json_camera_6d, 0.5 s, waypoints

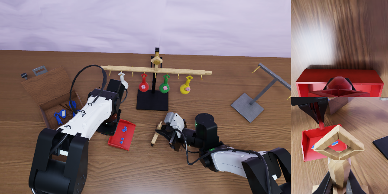R 51 121 789, -87 -16 47, 41 -76 50, 14. L -142 120 834, -13 45 88, 24 -85 47, 14. Camera 849, 2 -47 -88
{"right": {"position": [0.051, 0.121, 0.789], "rotation": [-0.277, -0.628, -0.727, 0.413, -0.761, 0.500], "gripper": 0.014}, "left": {"position": [-0.142, 0.120, 0.834], "rotation": [-0.962, -0.274, -0.007, 0.239, -0.851, 0.468], "gripper": 0.014}}

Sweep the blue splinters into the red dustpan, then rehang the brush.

{"right": {"position": [0.129, 0.122, 0.749], "rotation": [-0.234, -0.574, -0.785, 0.425, -0.786, 0.448], "gripper": 0.000}, "left": {"position": [-0.143, 0.123, 0.836], "rotation": [-0.962, -0.272, -0.005, 0.237, -0.846, 0.477], "gripper": 0.000}}
